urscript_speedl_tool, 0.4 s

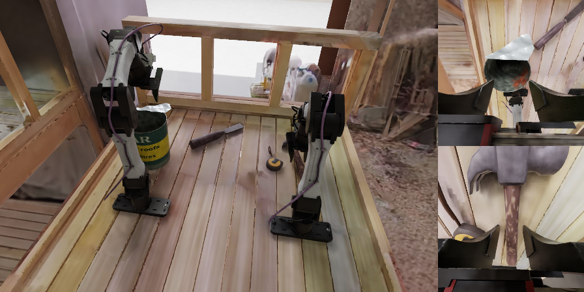R 342 769 887, 0 96 27, 100 1 -2, 54. L -276 489 913, 8 89 44, 99 -2 -14, 87. Camera 781, 0 62 78, 100 0 0

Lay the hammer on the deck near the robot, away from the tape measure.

speedl(in_tool([-0.001, 0.001, 0.000, -0.01, 0.00, 0.00]), a=5) # right
rq_move(220) # right
speedl(in_tool([0.000, 0.000, 0.000, 0.00, 0.00, 0.00]), a=5) # left
rq_move(0) # left
